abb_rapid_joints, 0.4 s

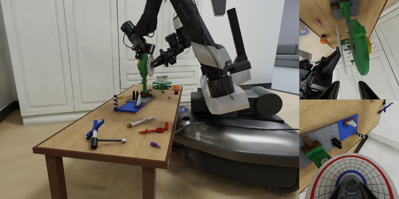R joints 54 106 -20 -71 -28 -129, 295 -62 517, 76 42 -50, 7 70 71, 22. L joints -31 104 -58 -19 -51 -127, 319 16 589, 1 -95 -30, 98 -6 21, 30. Camera 76 1048 600, 21 -95 -25, -98 -21 0
T_ROB_R: MoveAbsJ [54.3,105.5,-20.0,-71.0,-28.1,-128.5], vmax, fine, tool0;
T_ROB_R: g_MoveTo 21.9;
T_ROB_L: MoveAbsJ [-30.6,103.6,-58.1,-18.5,-51.2,-126.5], vmax, fine, tool0;
T_ROB_L: g_MoveTo 29.7;

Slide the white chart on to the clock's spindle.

T_ROB_R: MoveAbsJ [51.7,104.1,-21.7,-68.0,-25.0,-129.7], vmax, fine, tool0;
T_ROB_R: g_MoveTo 0.0;
T_ROB_L: g_MoveTo 29.9;
